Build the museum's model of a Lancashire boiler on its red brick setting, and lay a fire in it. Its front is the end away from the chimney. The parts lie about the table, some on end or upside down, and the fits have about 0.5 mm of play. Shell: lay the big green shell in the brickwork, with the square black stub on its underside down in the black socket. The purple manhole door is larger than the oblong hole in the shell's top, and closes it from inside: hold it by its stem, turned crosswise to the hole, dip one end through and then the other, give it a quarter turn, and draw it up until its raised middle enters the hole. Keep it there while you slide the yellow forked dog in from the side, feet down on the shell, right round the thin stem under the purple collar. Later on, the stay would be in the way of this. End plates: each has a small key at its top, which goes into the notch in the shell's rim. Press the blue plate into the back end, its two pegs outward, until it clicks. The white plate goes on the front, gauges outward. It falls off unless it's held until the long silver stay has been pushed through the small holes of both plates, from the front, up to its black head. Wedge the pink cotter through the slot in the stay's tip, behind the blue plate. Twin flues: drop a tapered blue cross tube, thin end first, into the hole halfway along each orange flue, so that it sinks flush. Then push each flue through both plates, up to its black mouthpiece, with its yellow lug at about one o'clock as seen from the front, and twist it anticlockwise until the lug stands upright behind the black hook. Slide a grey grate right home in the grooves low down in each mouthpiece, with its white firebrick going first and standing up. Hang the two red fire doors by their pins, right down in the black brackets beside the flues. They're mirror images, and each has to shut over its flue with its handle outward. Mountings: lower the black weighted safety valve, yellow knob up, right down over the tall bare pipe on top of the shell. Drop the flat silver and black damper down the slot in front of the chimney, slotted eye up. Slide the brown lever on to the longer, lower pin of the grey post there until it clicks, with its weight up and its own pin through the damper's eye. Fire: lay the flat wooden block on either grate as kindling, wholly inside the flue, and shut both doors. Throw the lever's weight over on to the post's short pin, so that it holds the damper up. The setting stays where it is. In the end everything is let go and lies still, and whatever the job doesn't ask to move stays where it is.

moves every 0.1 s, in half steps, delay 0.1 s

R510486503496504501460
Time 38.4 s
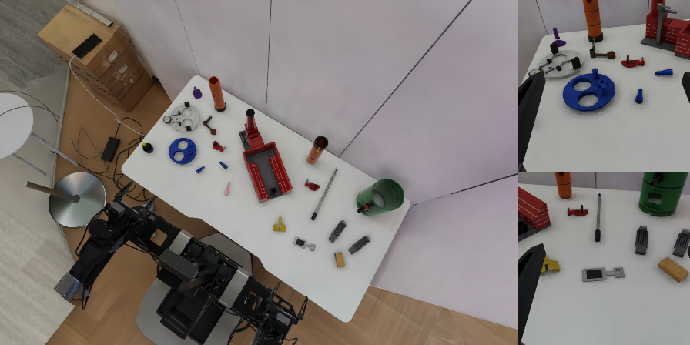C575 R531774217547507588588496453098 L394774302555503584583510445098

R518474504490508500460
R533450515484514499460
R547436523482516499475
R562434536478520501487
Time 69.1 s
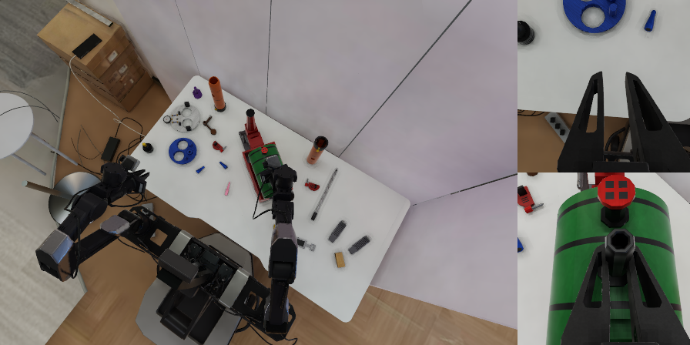C575 R510782335471548583594499534014 L397768318530575559588501453018

R499518496
R499514496
R499512496
R499510496
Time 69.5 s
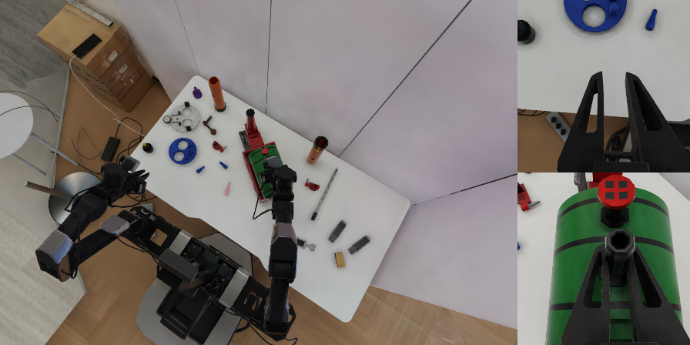C575 R510783335471548583594498533014 L397768318530574560588502453018

R499512496
R499512496
R499510496
R500506497
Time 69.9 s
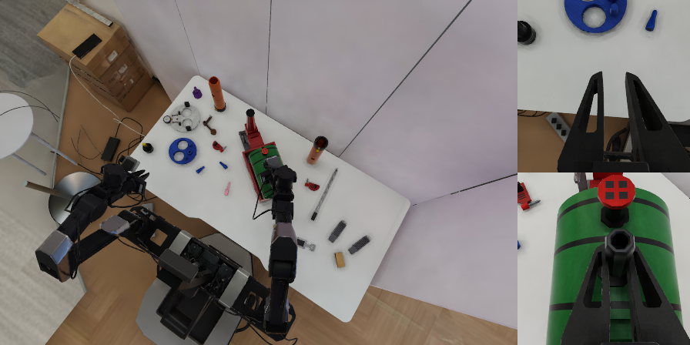C575 R510784335471549582594499533014 L397768318530574560588502453018

R499504498
hold
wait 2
R496504501498498501490
R491508502498496501490
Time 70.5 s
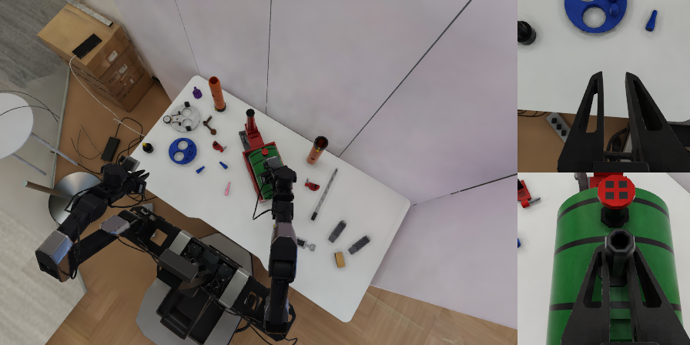C575 R510785335471550582594500533014 L397768318530574560588502453018

R492506503
R497500502
R497494502
R498494501
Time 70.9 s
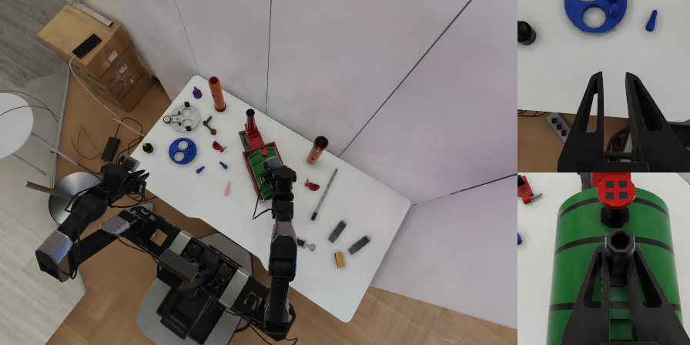C575 R509786335470551581594501534014 L397768318530574560588502453018

R498494501
R498494501
R498494501
R498496501
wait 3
R500502500
R503506500500502497490
R503508500
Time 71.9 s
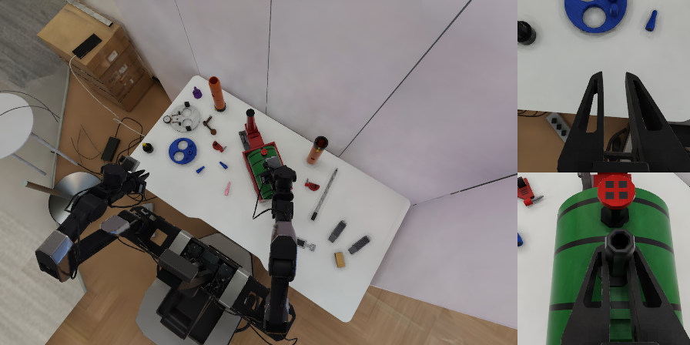C575 R509786335470550581594501534014 L397768318530574560588502453018

R502514499
R502516499
R502518499
R502522499
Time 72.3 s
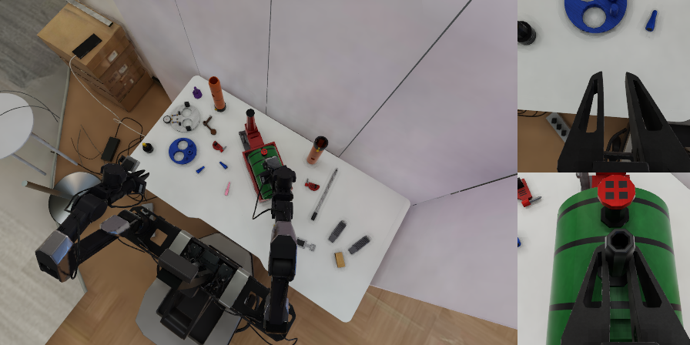C575 R509786335471550582594500534014 L397768318530574560588502453018

R502522499
R502522499
R502526499
R502524499
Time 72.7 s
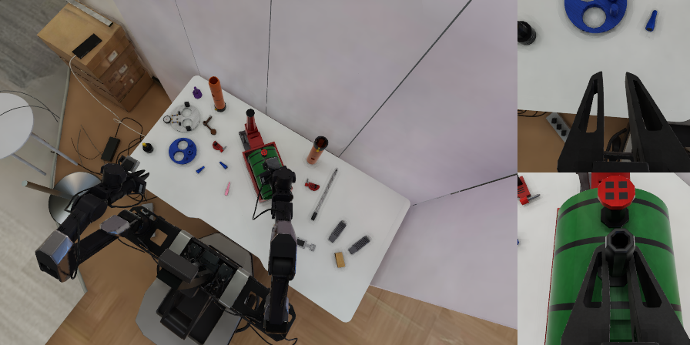C575 R509788335471550582594500534014 L397768318530574560588502453018

R502520499
R502514499
R500510500
R500510500
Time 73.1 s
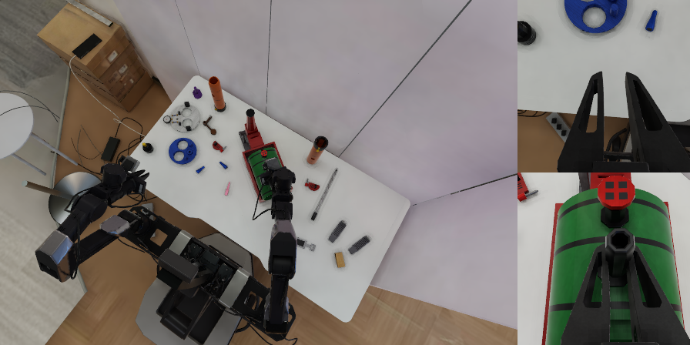C575 R509790335471550582594500534014 L397768318530574560588502453018

R500510500
R500510500
R502508499
R500508500
R500508500
R500508500
R500506500
R499504498
R500502500500500500514
R500502500500500500514
R499502498498500501512
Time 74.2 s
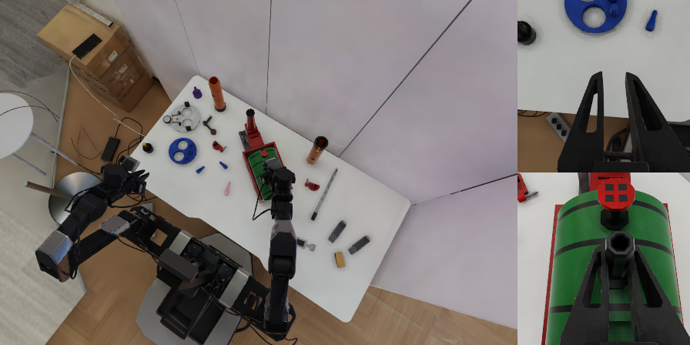C575 R509790336471549582594499534020 L397768318530574560588502453018

R501508494
R502506496
R503502498
hold
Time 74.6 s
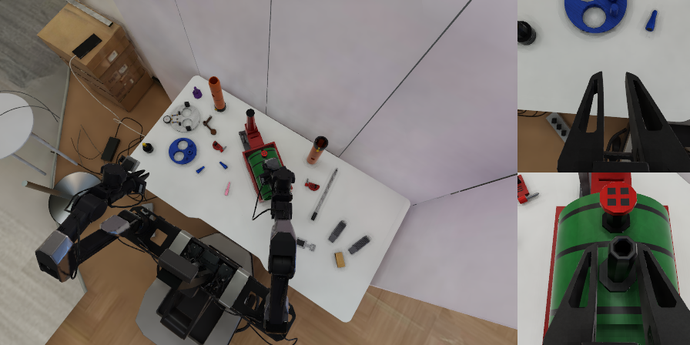C575 R509790336471549582594499534026 L397768318530574560588502453018

hold
hold
hold
R512486486499498496535 L509496518500500500529
R523470471500494490535 L518492539502498499529
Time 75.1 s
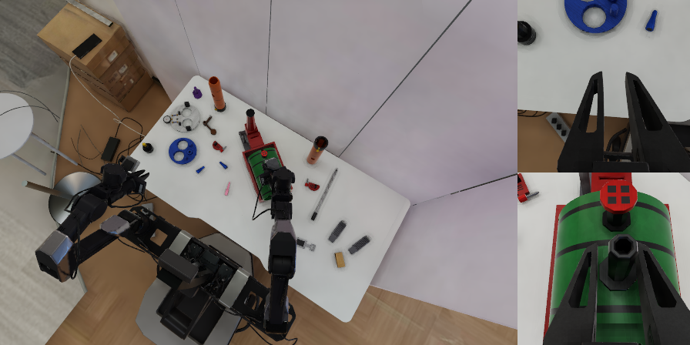C575 R509790335471550582594499534032 L397768318530574560588502453023

R544452455499484478523 L532490573502498496517
R559446449497476470505 L541486596506498495500
R564452453493470468500 L546490613508496494500
R562458459493466468500 L545496618508496494500
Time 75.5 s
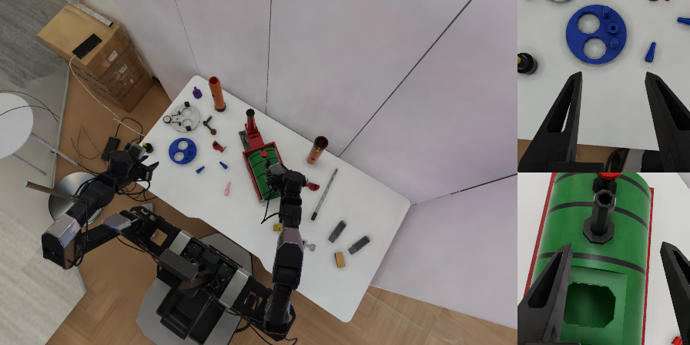C575 R517784326468558575586485548061 L404765332532570563589501454046

R555478457490464470500 L543506622506496495500
R553496451487464475500 L541514626506496495500
R549526439481464481500 L538524626508496494500
R549544429477464485500 L534530624508496494500
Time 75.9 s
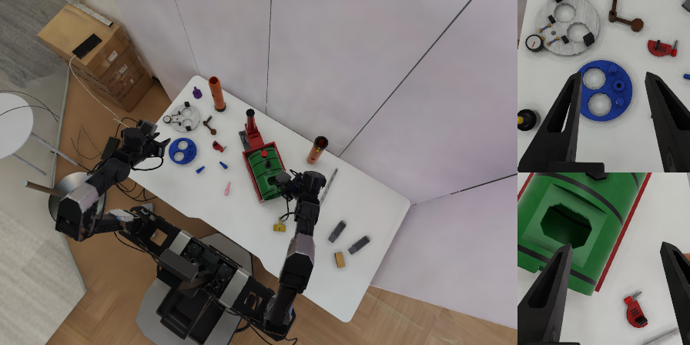C575 R527781316463570561565472571061 L413765355533564569590501456046

R543562416471464494500 L530542622508498494500
R537570413468466501500 L527548621508498494500
R531574407470468507500 L521560619508496494500
R525574402471468514500 L517566617509496496500
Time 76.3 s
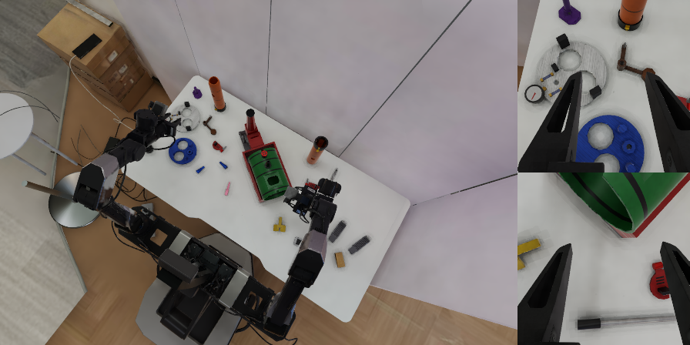C575 R534792299454581536541484590061 L419772378535557574591499458046

R521576400475468521500 L512576610509496496500
R518580403481470524500 L508582606509496496500
R513590413489476526500 L504592599508496497500
R506596424496480525500 L498596596508498497500
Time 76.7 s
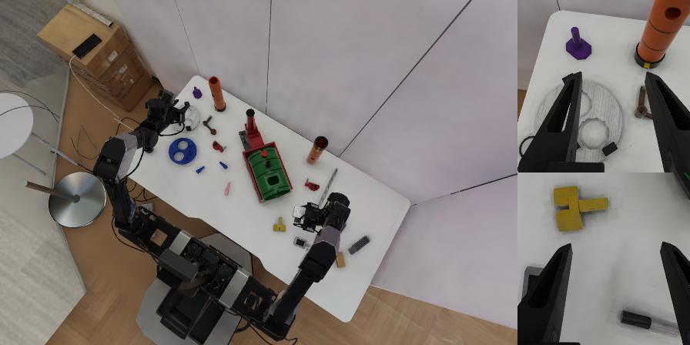C575 R538807281439578513518499598061 L422784399535550579592499460046

R498576447499488518500 L495604588509498496500
R492552466498496511500 L492608583509496496500
R489524488 L489612570508496497500
R490512497 L489608563508498497500
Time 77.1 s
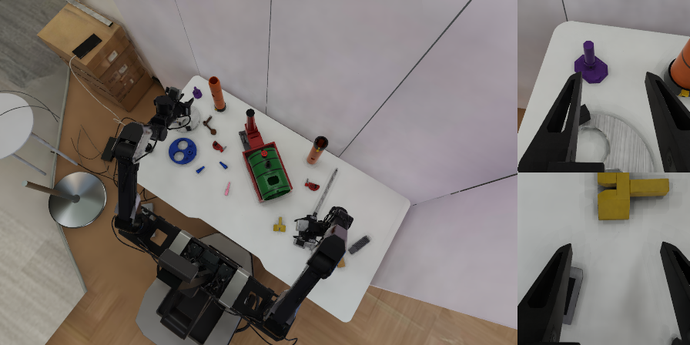C575 R538820272430571507511502599061 L422802415535543583592500462046

R494504502 L492580546
R496500501 L494554532503498500500
L498516521
L499492516504500499500
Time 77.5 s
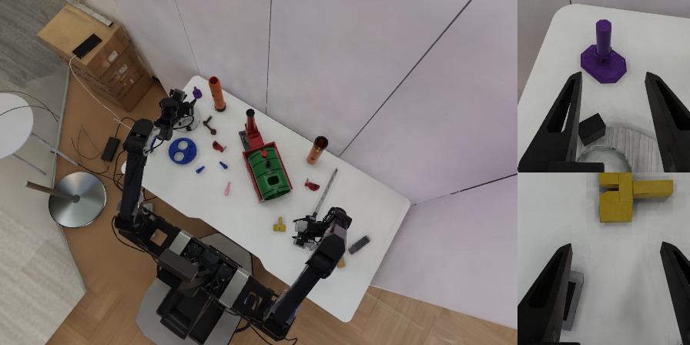C575 R537821271430571507510501599061 L421816422535541585593500462046

L499490508
L496496505
L496498505
L496498505
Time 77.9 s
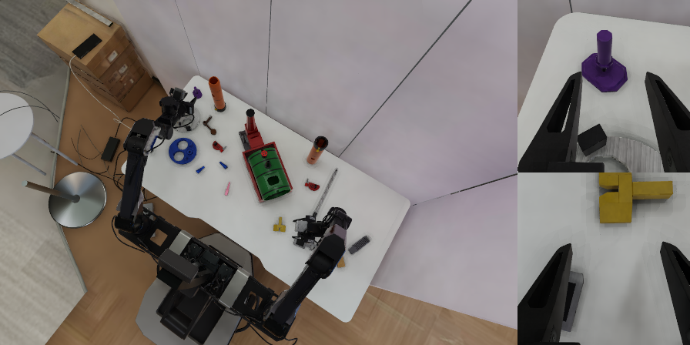C575 R537821271430571507510501599061 L421815423535539585593500462046

L497498502
L497500502
hold
hold
hold
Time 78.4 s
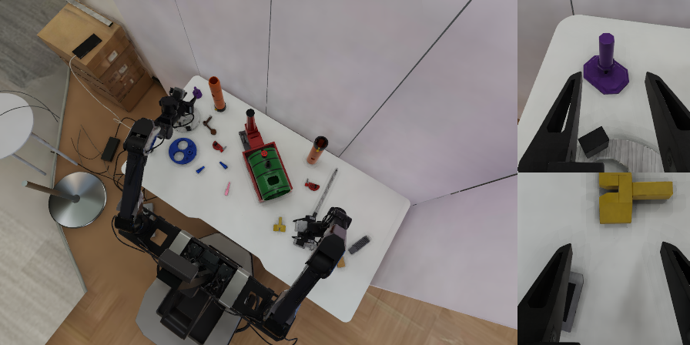C575 R537821271430571507510501599061 L421815424534539585593500463046

hold
hold
L505504514502496499489
L512508526503490498489
L518516534502494499493
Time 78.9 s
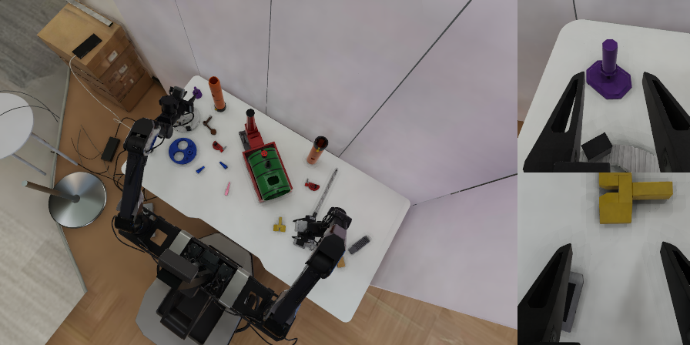C575 R537821271430571507510501599061 L421814426532537587594501465039

L522526533
L520520530
L515516527
L513512521
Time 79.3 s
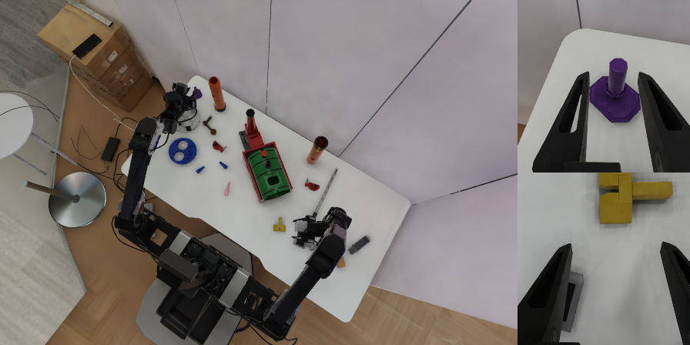C575 R537821271430571507510501599061 L423817433531537588594501467035

L513512518
L511510512
L509508508
L507506502
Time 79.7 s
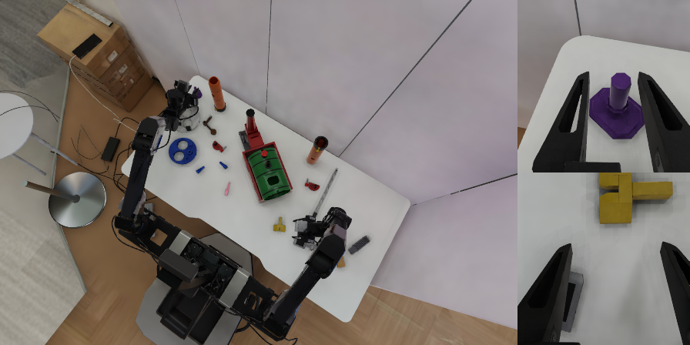C575 R537821271430571507510501599061 L424819436531537588594501466035

L507504500
L506504498
L506504498
L505506496
L505506496
L505506496
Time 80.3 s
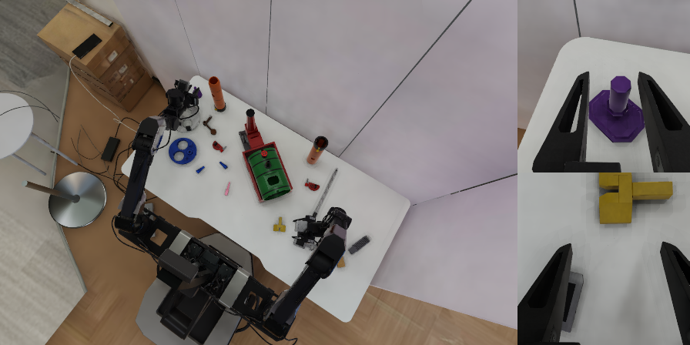C575 R537821271430571507510501599061 L424819436531537588594501466035

hold
hold
hold
L500500500500500500464
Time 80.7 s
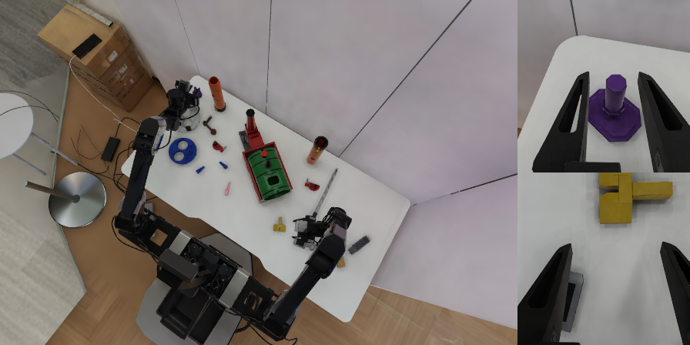C575 R537821271430571507510501599061 L425819436531537587594500466035

L498500501500500500464
L498500501500500500479
L500500500500500500488
L500500500500498500488
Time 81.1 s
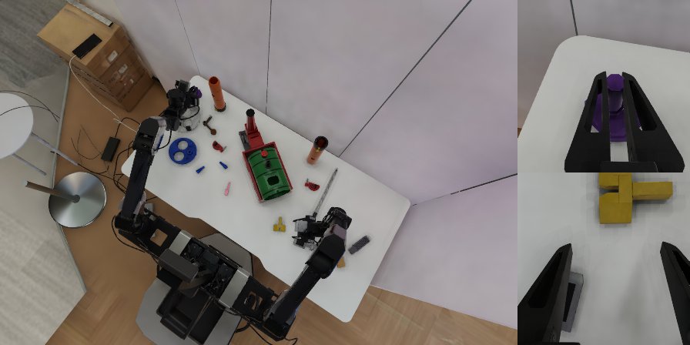C575 R537821271430571507510501599061 L425819436531537587594500466013

L498500501500498500488
hold
hold
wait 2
R500500500500498500489
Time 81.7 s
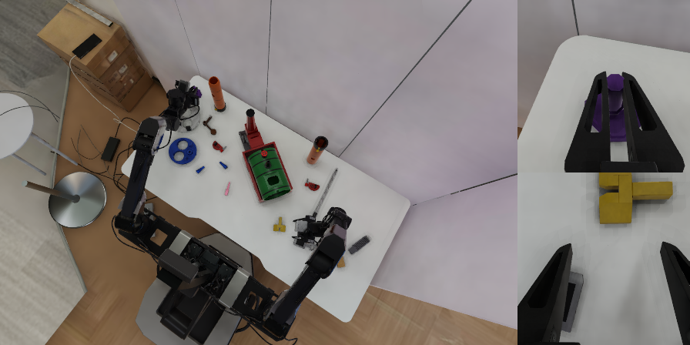C575 R537821271430571507510501599061 L425819436531537588594500467013

R500498500500498500489
R485514503502500499493
R474528505
R476524501
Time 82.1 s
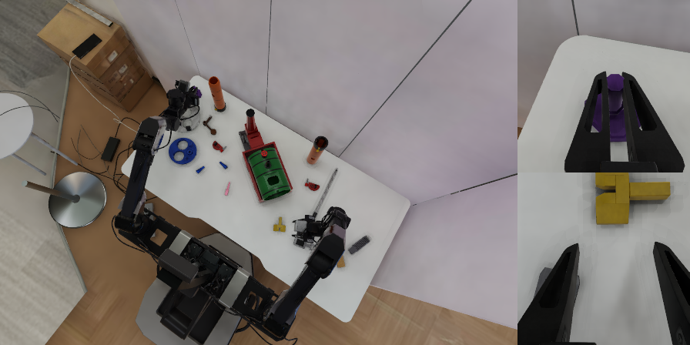C575 R536822272430571508510499599051 L425819436531537588594500467013

R479520498
R482522499
R480522497
R482518499497500502500
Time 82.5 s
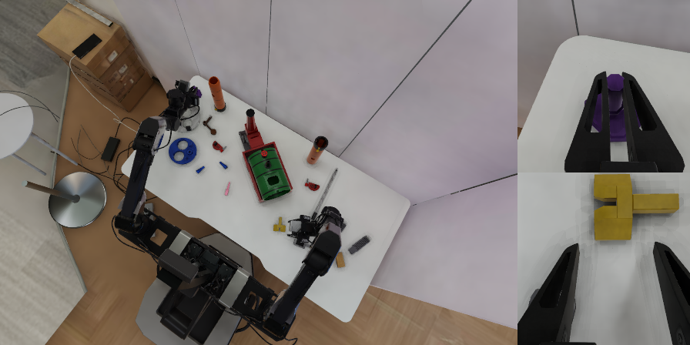C575 R532827273430571508510499599051 L425819436531537588594500467013

R487514499
R487514499
R487512499
R487512499
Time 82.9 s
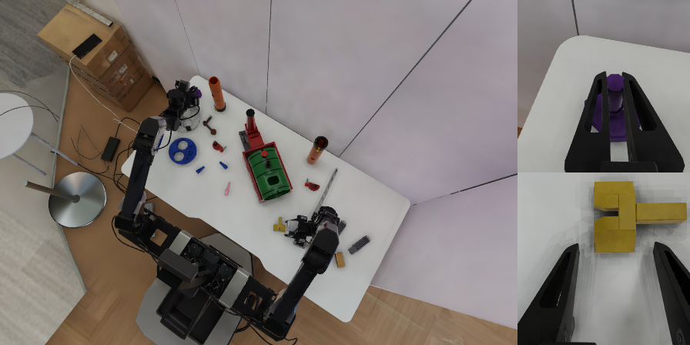C575 R529829273430571507510500599051 L425819436531537588594500467013

R489512498
R492508499
R496504498
hold
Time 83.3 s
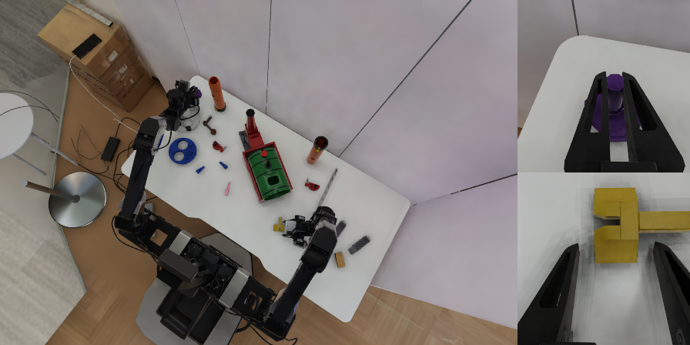C575 R528830273430571507510500599051 L425819436531537588594500467013

hold
R499502498500500500460
R499502498500500500460
R499500498500500500462
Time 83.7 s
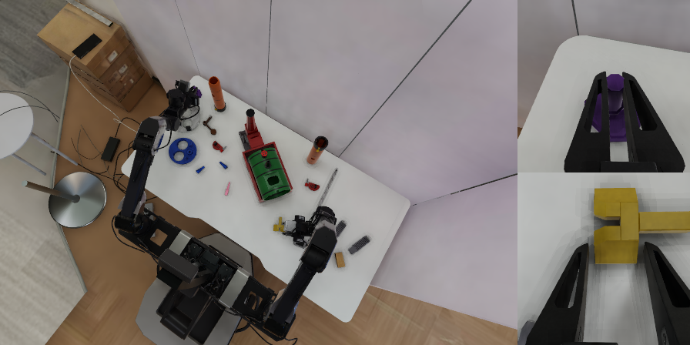C575 R528831273430571507510500599033 L425819436531537588594500467013

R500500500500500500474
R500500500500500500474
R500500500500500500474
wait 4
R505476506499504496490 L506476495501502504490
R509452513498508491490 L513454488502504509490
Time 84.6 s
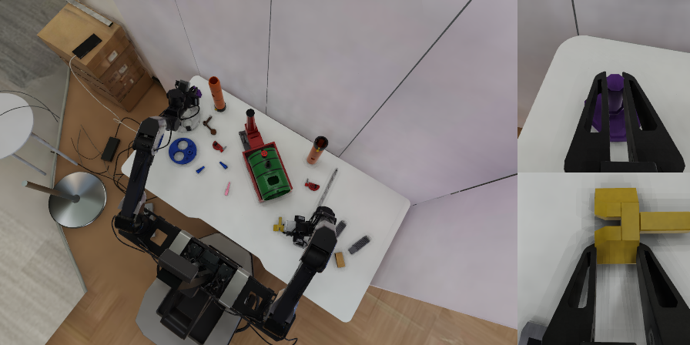C575 R527831273430571507511501599027 L425819436530537588594501467013

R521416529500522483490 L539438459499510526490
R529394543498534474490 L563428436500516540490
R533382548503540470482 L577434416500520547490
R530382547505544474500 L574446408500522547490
